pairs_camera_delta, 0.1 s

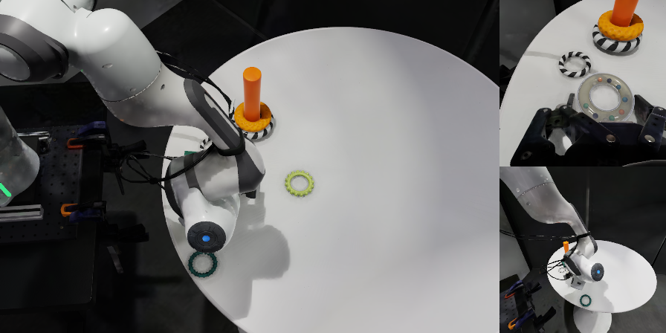R -49 19 1390, 8 -31 95, 100 8 -5, 88. Camera 1210, 0 -51 -86

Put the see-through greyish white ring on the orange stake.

position x=+2 y=+0 z=-1 rotation rx=+0.6 ry=+0.2 rz=-0.1 grip=-40
